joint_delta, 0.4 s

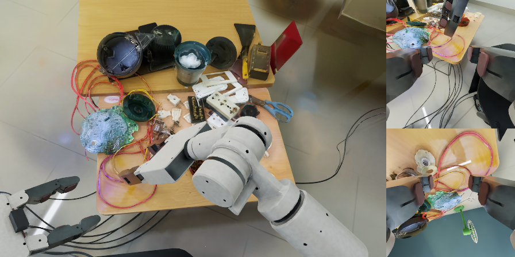R joints 117 -96 45 79 23 -75 1, 493 -32 42, 21 43 -88, -70 69 17, 101. L joints -73 -47 148 -109 1 8 -11, 389 109 63, 39 -74 -55, -88 -47 0, 102. Torso joints 24. Base. Camera 234 -68 813, 42 -15 -90, -10 -99 12

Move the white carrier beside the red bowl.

R495507502500506506493500
